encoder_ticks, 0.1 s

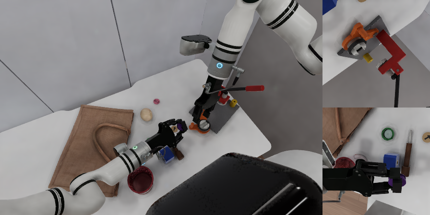R joints 59 74 -100 -76 100 113 33, 276 -161 293, -28 32 -91, 18 -91 -38, 44. L joints -56 -89 1 -82 -69 -38 39, 301 -105 217, 21 -95 -21, 82 5 57, 31. Camera 103 65 776, 45 -23 -86, -46 -89 0
2717,2884,912,1184,3181,3336,2422,44,1407,1041,2057,1111,1263,1615,2492,31

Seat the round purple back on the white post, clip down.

2727,2863,881,1228,3220,3333,2408,44,1395,1058,2043,1099,1296,1634,2638,25
